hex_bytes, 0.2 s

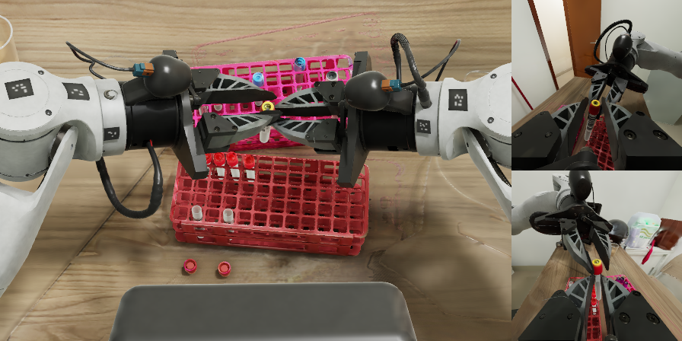R 7 649 394, -92 32 21, 17 -14 98, 11. L 6 624 395, 91 30 27, 28 0 -96, 27. Camera 859, -1 89 45, 100 1 0

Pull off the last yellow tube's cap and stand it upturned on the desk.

86581279C896910998FFF87A80083D7E8B97811A8E
